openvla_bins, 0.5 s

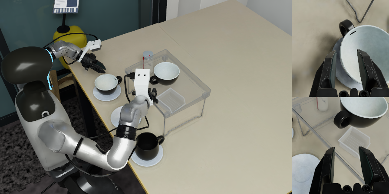R 14 -25 1118, 22 -37 90, 97 4 -22, 32. L -193 -124 1371, 79 48 38, 4 58 -81, 27. Camera 1020, 1 -68 -73

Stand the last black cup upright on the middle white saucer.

136 82 153 117 126 125 102 128 128 128 128 128 128 86
